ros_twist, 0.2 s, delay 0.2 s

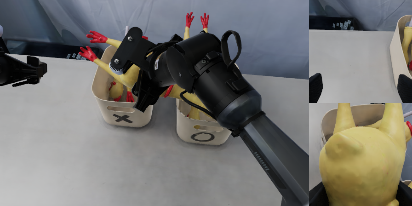R 440 44 267, 54 37 -76, 83 -37 41, 70. L 432 331 271, 77 0 -64, 0 -100 0, 88. Camera 71 -16 651, 61 8 -79, 12 -99 0

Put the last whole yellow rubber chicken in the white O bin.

right_twist: {linear: {x: 0.110, y: -0.071, z: 0.040}, angular: {x: 0.26, y: -0.16, z: -0.43}}
right_gripper: {position: 0.030}
left_twist: {linear: {x: 0.000, y: 0.000, z: 0.000}, angular: {x: 0.00, y: 0.00, z: 0.00}}
left_gripper: {position: 0.089}
